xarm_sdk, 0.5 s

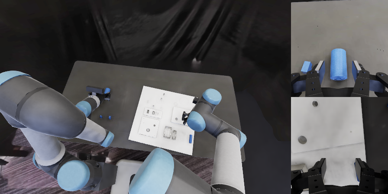R 316 -290 76, -17 8 -98, -32 -95 -2, 47. L 474 253 62, 71 -7 -71, -9 -100 0, 44. Camera 40 -42 951, 44 3 -90, 10 -100 2
right.set_servo_cartesian([315.8, -290.3, 76.1, -178.7, 10.7, -18.2])
right.set_gripper_position(466)
left.set_servo_cartesian([473.7, 253.5, 61.8, 179.8, -45.1, -5.2])
left.set_gripper_position(439)

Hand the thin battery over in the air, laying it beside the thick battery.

right.set_servo_cartesian([265.0, -312.5, 53.3, -180.2, 12.0, -6.4])
right.set_gripper_position(467)
left.set_servo_cartesian([473.8, 253.5, 61.9, 179.8, -45.0, -5.2])
left.set_gripper_position(443)
